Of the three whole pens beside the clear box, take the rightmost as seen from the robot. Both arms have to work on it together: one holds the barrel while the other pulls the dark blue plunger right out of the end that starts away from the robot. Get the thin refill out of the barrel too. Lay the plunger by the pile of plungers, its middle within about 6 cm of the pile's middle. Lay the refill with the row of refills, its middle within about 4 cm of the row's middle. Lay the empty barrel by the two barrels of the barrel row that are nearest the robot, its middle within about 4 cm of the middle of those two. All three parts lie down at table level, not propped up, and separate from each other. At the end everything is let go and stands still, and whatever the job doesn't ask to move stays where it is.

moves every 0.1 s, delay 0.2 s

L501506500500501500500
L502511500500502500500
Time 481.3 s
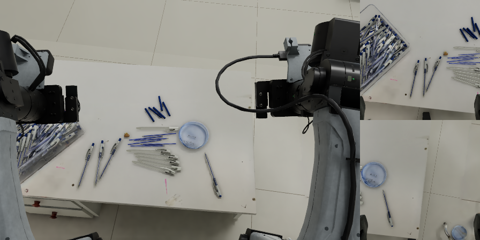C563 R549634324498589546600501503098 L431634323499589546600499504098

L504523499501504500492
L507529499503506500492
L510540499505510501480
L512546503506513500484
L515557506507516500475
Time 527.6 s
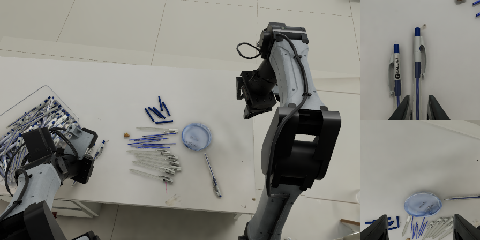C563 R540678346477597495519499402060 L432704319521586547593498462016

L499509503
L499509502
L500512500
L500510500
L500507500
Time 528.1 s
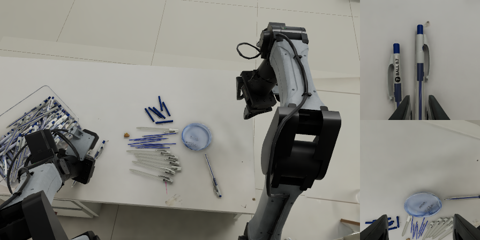C563 R540678346477597495519499402060 L432707320520586547593499462016

L500505501
L500504500
L500505499
L501505499
L501504499
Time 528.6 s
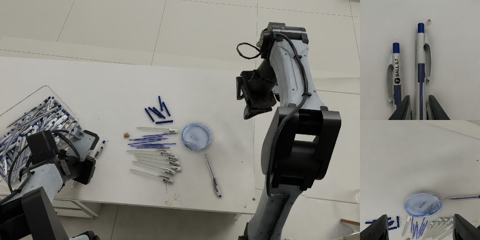C563 R540678346477597495519499402060 L432708321520586548593499462016

L500502499
hold
hold
hold
hold
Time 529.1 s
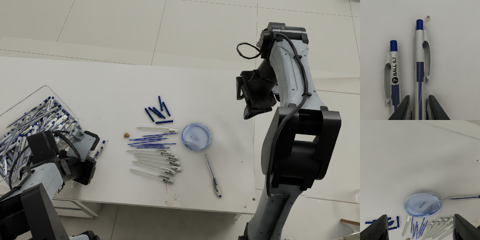C563 R540678346477597495519499402060 L432709320520586547592499462016

hold
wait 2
L501500500500500499492
L501500500500500499492
hold
hold
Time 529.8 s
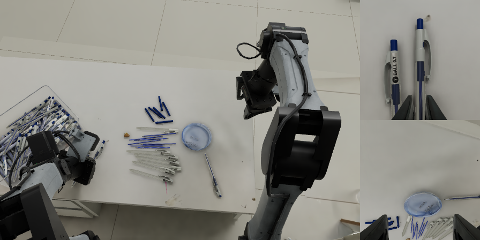C563 R540678346477597495519499402060 L432709320520586547592499462010

hold
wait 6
L500500500500500500492
L500500500500500500492
L500500500500500500494
L500500500500500500494
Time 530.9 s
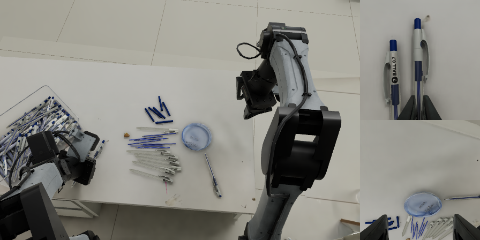C563 R540678346477597495519499402060 L432709320521586547592498462007

L500500500500500500494
L500498500
L500497500
L501495500500498500494
L502492500500495500494
L505492499500489500494
L507492498501484501494
L507495497500480502494
L503496500500477502494
L497496503501479503494
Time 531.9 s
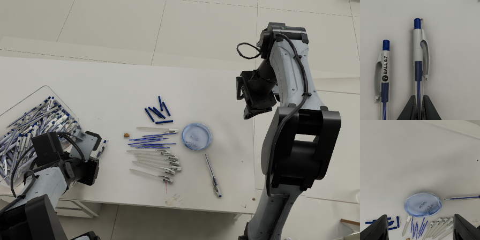C563 R540678346477597495519499402060 L435708319519586547595496469007

L495497504502480503494
L495498504502481504494
L495499504503485504494
L493499505503488504494
L491499504503491503494
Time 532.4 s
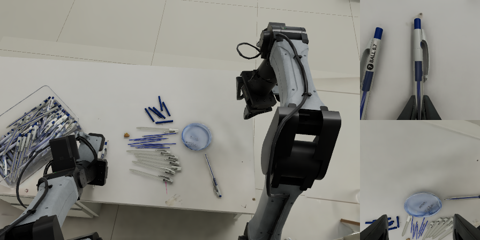C563 R540678346477597495519499402060 L438709318510587548599496487007

L492499503502494504494
L493499502501495504494
L493499502501496504494
L494499502501497504494
L494499502501497504494
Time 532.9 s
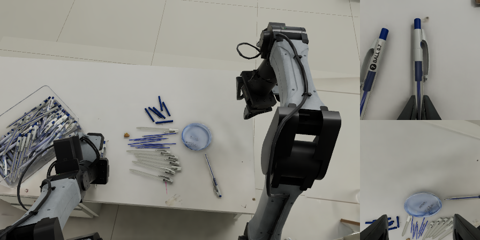C563 R540678346477597495519499402060 L438709318507586550600496493007

L495499502501498503494
L497499501
L498499501
hold
hold
